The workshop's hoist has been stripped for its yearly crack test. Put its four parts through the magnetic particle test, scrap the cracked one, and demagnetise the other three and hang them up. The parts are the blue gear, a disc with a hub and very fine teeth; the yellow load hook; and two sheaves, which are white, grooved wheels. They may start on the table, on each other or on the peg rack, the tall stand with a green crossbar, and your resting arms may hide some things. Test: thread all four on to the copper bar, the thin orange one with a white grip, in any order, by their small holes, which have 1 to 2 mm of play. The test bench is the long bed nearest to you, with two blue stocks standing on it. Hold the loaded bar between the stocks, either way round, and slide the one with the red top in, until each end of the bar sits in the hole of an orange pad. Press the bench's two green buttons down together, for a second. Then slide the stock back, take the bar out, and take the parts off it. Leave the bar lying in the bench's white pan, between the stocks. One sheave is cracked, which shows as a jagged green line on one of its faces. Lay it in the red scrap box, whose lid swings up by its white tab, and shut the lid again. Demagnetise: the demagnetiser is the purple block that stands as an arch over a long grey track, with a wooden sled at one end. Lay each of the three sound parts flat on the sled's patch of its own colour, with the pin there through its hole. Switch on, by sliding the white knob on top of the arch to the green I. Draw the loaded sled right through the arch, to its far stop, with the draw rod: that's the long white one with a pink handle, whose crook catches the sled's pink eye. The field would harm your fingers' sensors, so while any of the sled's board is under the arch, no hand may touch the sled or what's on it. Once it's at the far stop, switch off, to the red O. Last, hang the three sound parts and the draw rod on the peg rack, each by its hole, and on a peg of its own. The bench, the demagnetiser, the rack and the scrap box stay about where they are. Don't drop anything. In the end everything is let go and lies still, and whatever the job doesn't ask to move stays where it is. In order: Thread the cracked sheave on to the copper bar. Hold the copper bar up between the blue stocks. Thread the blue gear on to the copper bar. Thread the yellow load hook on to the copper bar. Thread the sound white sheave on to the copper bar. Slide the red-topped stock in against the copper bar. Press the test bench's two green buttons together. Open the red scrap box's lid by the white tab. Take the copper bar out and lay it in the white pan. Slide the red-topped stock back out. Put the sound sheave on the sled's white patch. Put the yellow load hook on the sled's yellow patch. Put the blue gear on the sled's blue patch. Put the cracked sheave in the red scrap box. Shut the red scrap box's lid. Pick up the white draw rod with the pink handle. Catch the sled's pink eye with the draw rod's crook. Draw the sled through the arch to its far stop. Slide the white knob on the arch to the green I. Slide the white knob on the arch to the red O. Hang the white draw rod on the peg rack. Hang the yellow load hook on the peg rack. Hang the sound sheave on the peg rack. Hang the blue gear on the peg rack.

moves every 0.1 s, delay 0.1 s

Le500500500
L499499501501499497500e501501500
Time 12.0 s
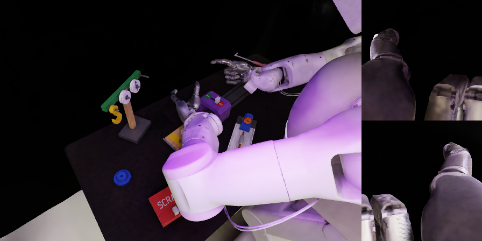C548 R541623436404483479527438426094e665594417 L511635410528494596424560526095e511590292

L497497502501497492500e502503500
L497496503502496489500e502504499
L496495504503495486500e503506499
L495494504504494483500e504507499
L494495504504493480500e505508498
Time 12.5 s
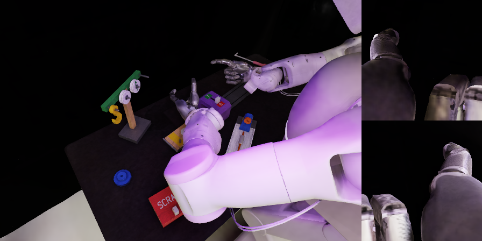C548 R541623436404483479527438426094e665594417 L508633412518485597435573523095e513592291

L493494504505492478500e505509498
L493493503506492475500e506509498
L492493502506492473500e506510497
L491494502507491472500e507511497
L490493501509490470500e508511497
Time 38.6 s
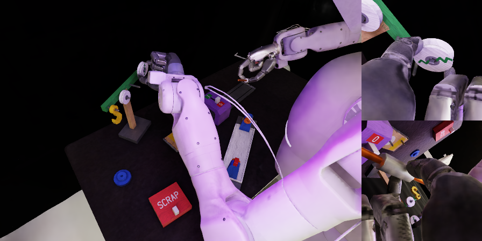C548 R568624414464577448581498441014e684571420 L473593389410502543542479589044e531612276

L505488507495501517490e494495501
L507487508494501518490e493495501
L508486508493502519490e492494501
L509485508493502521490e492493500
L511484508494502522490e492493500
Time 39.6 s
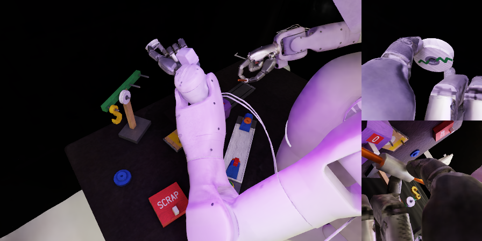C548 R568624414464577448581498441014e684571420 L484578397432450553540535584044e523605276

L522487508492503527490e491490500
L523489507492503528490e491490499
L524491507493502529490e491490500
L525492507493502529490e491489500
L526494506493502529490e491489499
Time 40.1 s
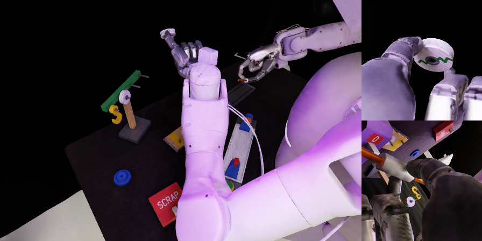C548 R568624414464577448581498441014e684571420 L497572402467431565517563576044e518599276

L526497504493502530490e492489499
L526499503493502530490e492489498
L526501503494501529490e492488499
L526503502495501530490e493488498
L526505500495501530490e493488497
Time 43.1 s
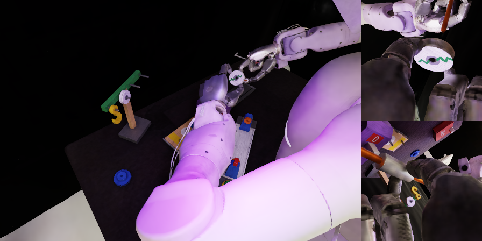C548 R568624414464577448581498441014e684571420 L546603384560539570443460571043e507571264

L500502498e500499500
Le500500500
hold
hold
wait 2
L501501501
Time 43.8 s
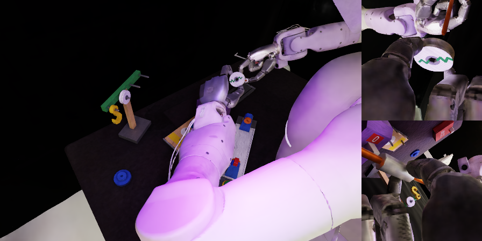C548 R568624414464577448581498441014e684571420 L547603384559540570444458571043e507570264

L501502502
L501502503
L501502503
L501503503
L501502502
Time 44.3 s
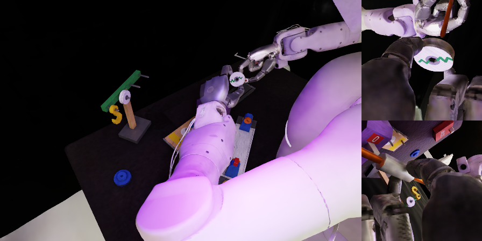C548 R568624414464577448581498441014e684571420 L547604385559540570444458571043e507571265

L501502501500500501490
L501502502
L501502503
L501502503
L501502503
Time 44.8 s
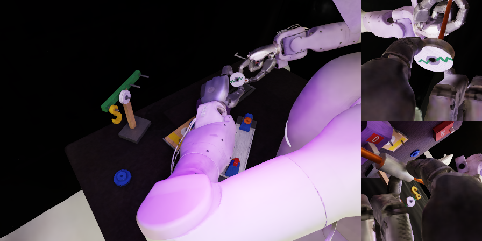C548 R568624414464577448581498441014e684571420 L548605386559541570445457571043e507572267

L501502502
L501502502
L501502502499500500490
L501502502
L501502503
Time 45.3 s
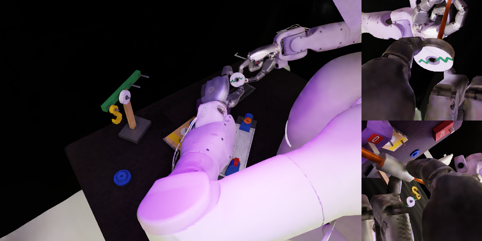C548 R568624414464577448581498441014e684571420 L548606387559541570444458572043e507573268

L501503503
L501502502
L501502502
L502502502
L502502503500500501490
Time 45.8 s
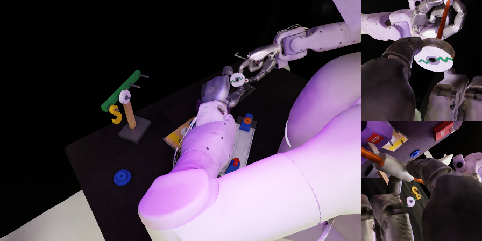C548 R568624414464577448581498441014e684571420 L549607388559541570445458572043e506574269

L501502503
L501502502
L502502502
L502502503
L501502503
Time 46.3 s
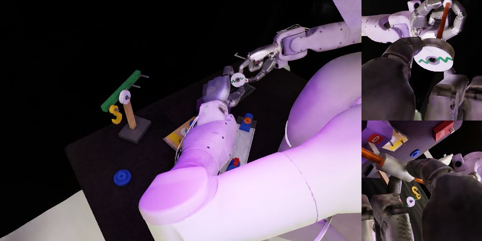C548 R568624414464577448581498441014e684571420 L549608390559542569445457572043e506575271

L502502502
L502502502
L501502502
L501502502
L502502503
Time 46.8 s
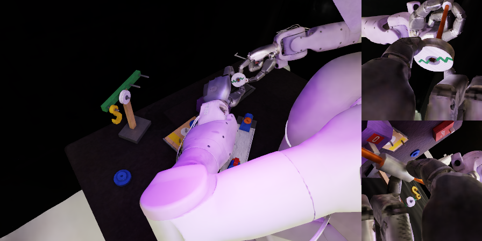C548 R568624414464577448581498441014e684571420 L550609391559542569445457572043e506576272

L502502503
L501502502
L501502502e502506499
L502502502e502506500
L502502502
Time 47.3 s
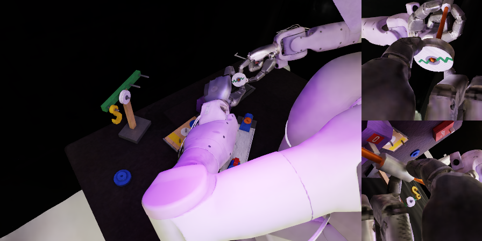C548 R568624414464577448581498441014e684571420 L551610392559541570445457572043e507578273

L502502503
L501502502
L501501502
L502502503
L502502503
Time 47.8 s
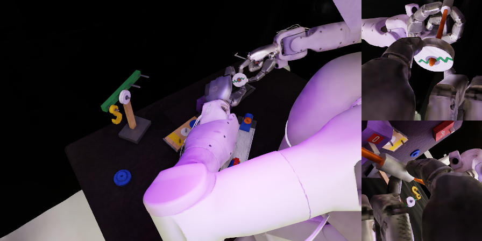C548 R568624414464577448581498441014e684571420 L552611393559542569445457572043e507579275

L502502502
L501502502
L501502502
L502502502
L502502502
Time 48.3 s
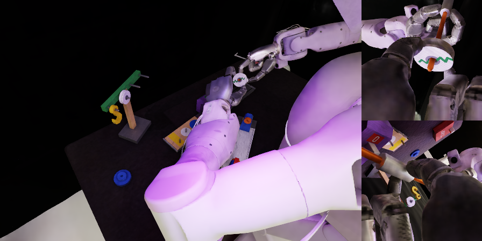C548 R568624414464577448581498441014e684571420 L553612394559542569445457572043e507580276

L502502503
L502502502
L502502502
L501502503
L501502503
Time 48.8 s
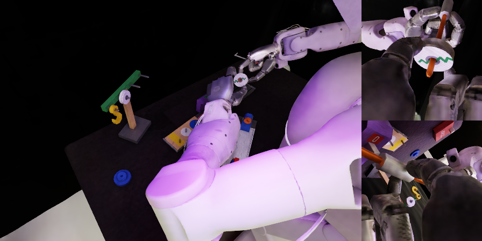C548 R568624414464577448581498441014e684571420 L554613396559542569445457572043e507581277

L502502502
L502502502
L501501501
Le502504497
Le502504497
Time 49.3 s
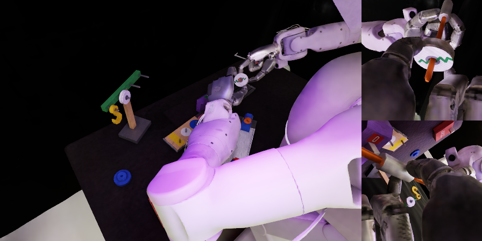C548 R568624414464577448581498441014e684571420 L554613397559541570445457572043e507581278

hold
hold
hold
hold
hold
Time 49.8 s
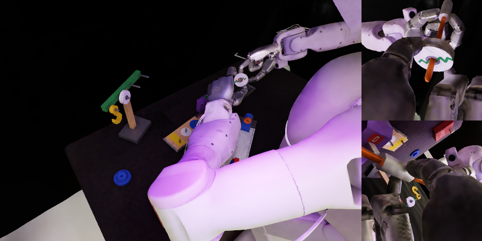C548 R568624414464577448581498441014e684571420 L554614397559542570445457572043e508582278

hold
L500500500499501500521
L500500500500501500521
L500499500500500500516
hold
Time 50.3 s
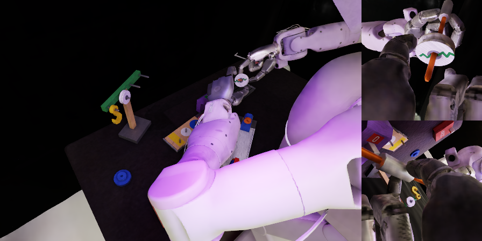C548 R568624414464577448581498441014e684571420 L554614396559542569445458572057e508582278

hold
hold
hold
L493492490
L486483480
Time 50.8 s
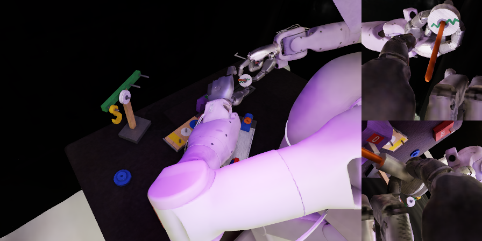C548 R568624414464577448581498441014e684571420 L554613396559542569445458572059e508581276

L484479479
L485477481
L488475484
L490473486
L494484492
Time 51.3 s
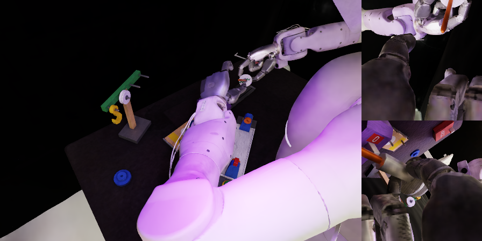C548 R568624414464577448581498441014e684571420 L546599385559542569445458572059e507572264

L498496498
hold
hold
L493506501499499501500e500501500
L473521504493494503500e502504498
L447540504486489506500e503506494
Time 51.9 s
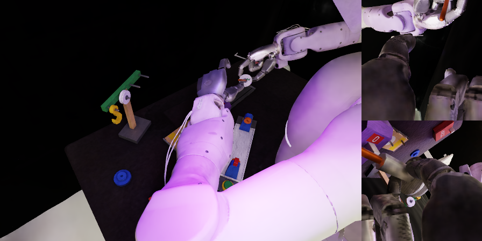C548 R568624414464577448581498441014e684571420 L540602385555547569443460572059e508570261

L422556497480484508500e505507492
L402567483475480509500e506508489
L389572464471476508500e507508488
L386571444469474507500e507507488
L392564425469474505500e507506488
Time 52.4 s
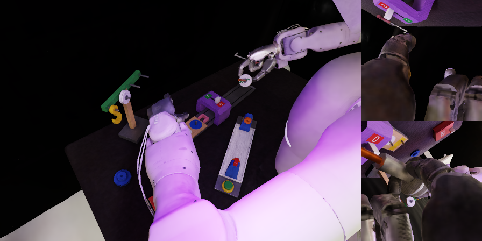C548 R568624414464577448581498441014e684571420 L486638370520584551421484559059e511574256

L406554414471475503500e507504488
L426542414475478502500e506503490
L448528428481483501500e505502492
L472515455488490500500e503501495
L491505484496496500500e501500498
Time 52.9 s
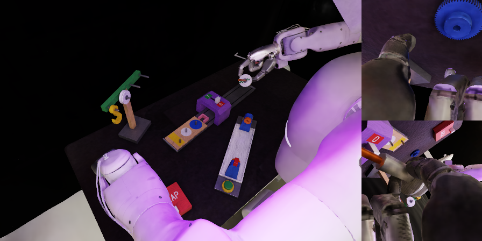C548 R568624414464577448581498441014e684571420 L451657331506598517405500530059e514576252

L498501497
hold
hold
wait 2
L500506499499500500486
L499512499499500501486
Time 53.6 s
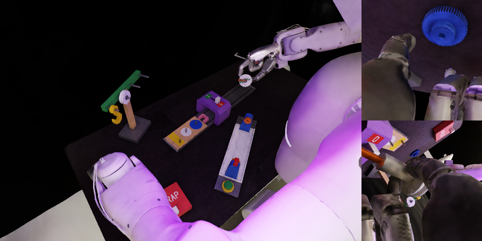C548 R568624414464577448581498441014e684571420 L450658330505598517404500529056e514576251

L499513499500500501495
L500513499
L500514499
L500512500
L500510501
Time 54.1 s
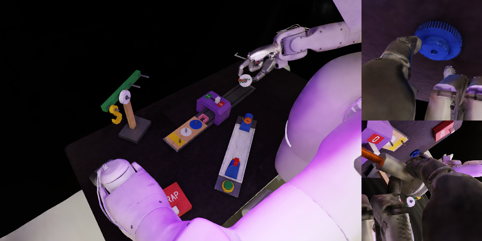C548 R568624414464577448581498441014e684571420 L450665329504599516404499529047e514580253

L500506501
L501503501
L500501500500500500460
L500501500500500500460
L500500500500501500473
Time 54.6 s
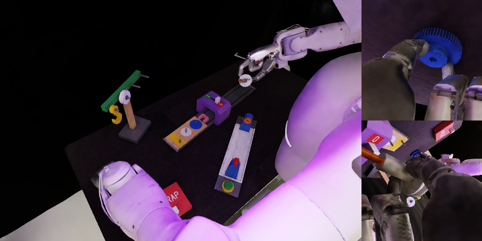C548 R568624414464577448581498441014e684571420 L450667329504599516404499529030e515581254

L500500500500501500473
L500500500500500500473
L500485500
L500470500
L499466499
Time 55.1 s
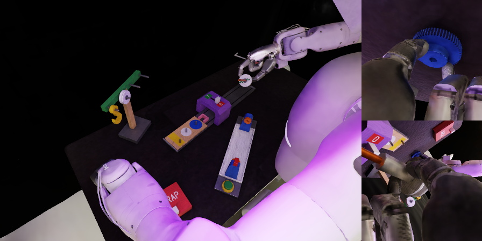C548 R568624414464577448581498441014e684571420 L450661330505598517404499529030e514578253

L500467499
L499481499
L499495499
hold
hold
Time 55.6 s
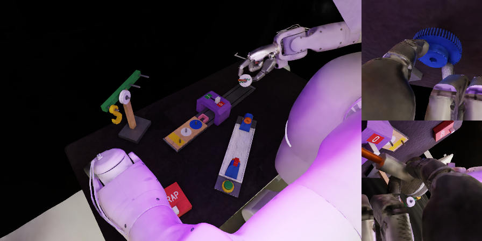C548 R568624414464577448581498441014e684571420 L450652329504599517404499529030e514574250

hold
L513502514502504498490e501505502
L551504550510514493490e503519506
L598498587521525488490e509536509
L631478601530531485490e517549510
L644449592537531485490e527555509
L634422567540528487490e537555506
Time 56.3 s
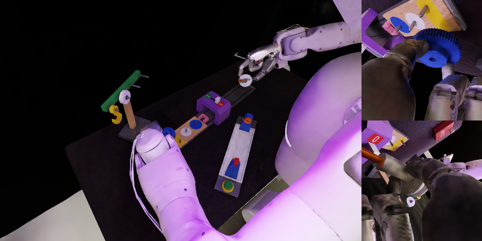C548 R568624414464577448581498441014e684571420 L496645367533584544424497564030e520589253

L609407537540522490490e543550504
L577410512536514494490e544540501
L548428498528508497490e538528500
L524457495516504499490e524516500
L507485497506501500490e509505500
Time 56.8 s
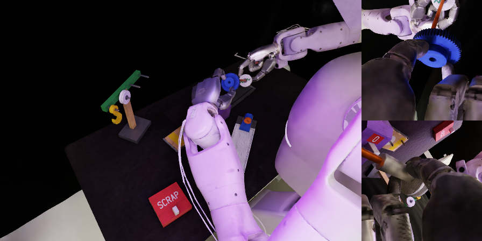C548 R568624414464577448581498441014e684571420 L542601381559540570444458572030e539610255

L501498499
hold
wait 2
L501501501
L502502502
L502502502
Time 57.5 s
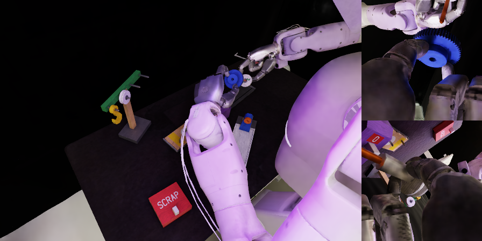C548 R568624414464577448581498441014e684571420 L543601381560539570445457571030e541612255

L501501502
L502501503
L501501502
L501501502
L501502502
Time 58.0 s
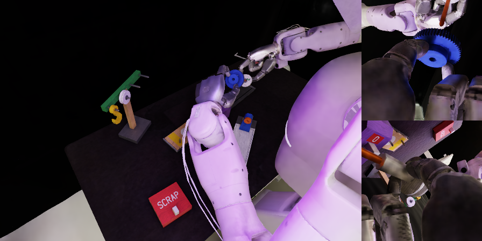C548 R568624414464577448581498441014e684571420 L544601382560539570445457571030e542612256

L502502502
L502502503
L501502503
L501501502
L501501502
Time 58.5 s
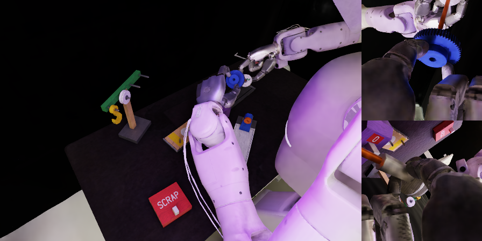C548 R568624414464577448581498441014e684571420 L544603383560539570445457571030e542613257

L502501502
L502501502
L502502502
L501502503
L501501502500499500490
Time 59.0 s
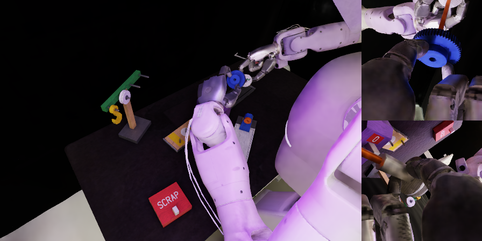C548 R568624414464577448581498441014e684571420 L545604385560539570445457571030e542614258

L501501502
L502502502
L502502502
L502502502
L501501503
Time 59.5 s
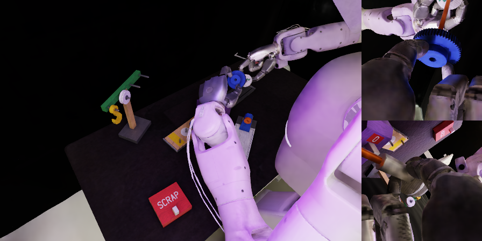C548 R568624414464577448581498441014e684571420 L546604386559539571444457571030e543614259

L501501502
L501501502
L501502502
L502502502
L502502503
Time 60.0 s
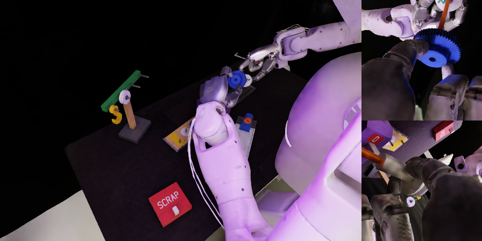C548 R568624414464577448581498441014e684571420 L547605386559539571444457571030e543615259

L502502503
L501501502
L501501502
L501501502
L501501502
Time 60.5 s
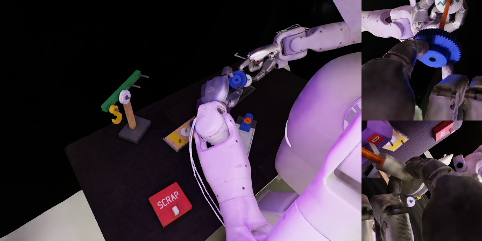C548 R568624414464577448581498441014e684571420 L548606388559539571444457571030e544615261

L502502503
L502502503
L501501502
L501501502
L501501502
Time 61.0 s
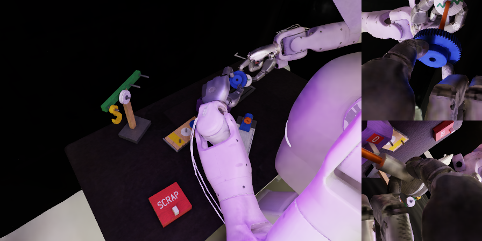C548 R568624414464577448581498441014e684571420 L549607389559539571444457571030e544616262

L501502502
L501502503
L502501503
L502501503
L501502503
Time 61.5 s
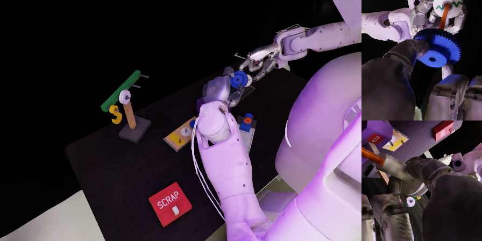C548 R568624414464577448581498441014e684571420 L550608390559539570444457571030e544616263

L501502502
L502501502
L502502503
L501502503
L502501502
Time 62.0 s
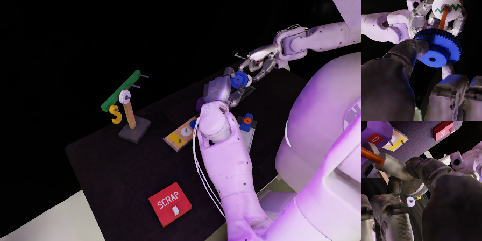C548 R568624414464577448581498441014e684571420 L550609391559539571444457571030e545617264

L502501502
L501502503
L501502503
L502501503
L502502503
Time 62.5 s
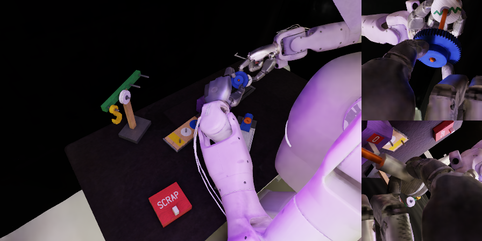C548 R568624414464577448581498441014e684571420 L551610393559539571444457571030e545617265

L501502502
L501501502
L502501503
L502502503
L501502503
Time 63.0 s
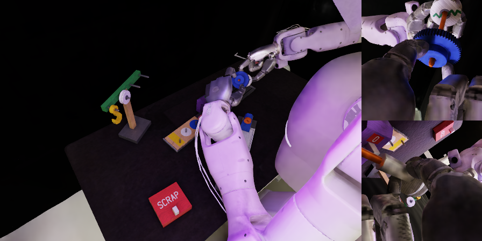C548 R568624414464577448581498441014e684571420 L552611394559539571444457571030e545618266

L502502502
L502502502
L502502503
L501501503
L501501502
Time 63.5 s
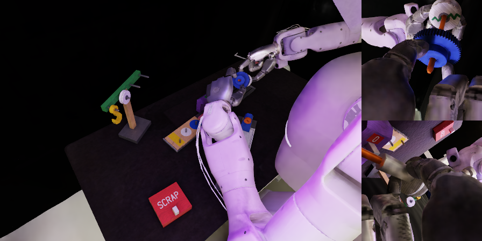C548 R568624414464577448581498441014e684571420 L553612395559539571444457571030e546619267

L502502502
L502502503
L501501503
hold
hold
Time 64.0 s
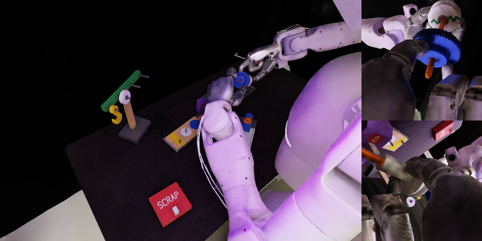C548 R568624414464577448581498441014e684571420 L554613396559539571444457571030e546619268

hold
hold
L500500500499499500519
L500500500499499500519
L500501500500500500516
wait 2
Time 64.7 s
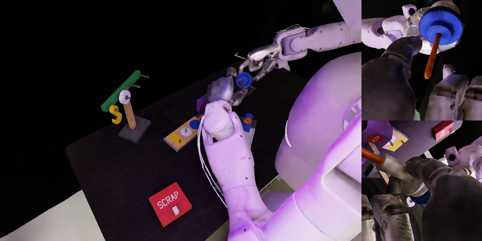C548 R568624414464577448581498441014e684571420 L554613396559540571444457571043e546619268

hold
hold
L493491490
L486482480
L485480479
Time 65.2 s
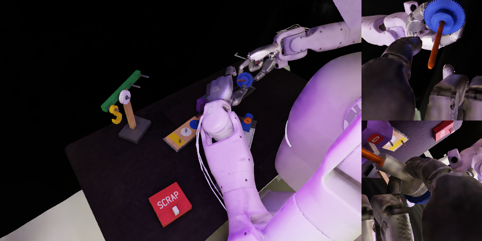C548 R568624414464577448581498441014e684571420 L551609392558539571443457570043e545617265

L486479480
L487475482
L489472485
L495485492
L499498498
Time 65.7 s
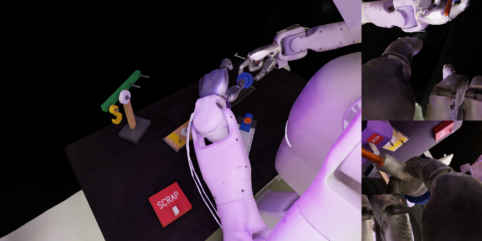C548 R568624414464577448581498441014e684571420 L545597384558539571443457570043e541613258

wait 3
Le500500500
L501499499500501498500e499499499
L502498498500502495500e499499498
L503498497500502493500e500499497
L503498496500502491500e500498496
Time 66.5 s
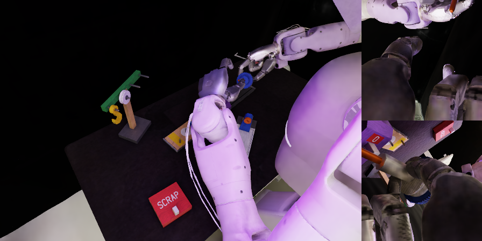C548 R568624414464577448581498441014e684571420 L546596383562536570442461572044e541612257

L503497495500502489500e499497495
L503496494500503488500e498496495
L502495494499503486500e498496495
L501494493499503484500e499496494
L500494492500503482500e498495493
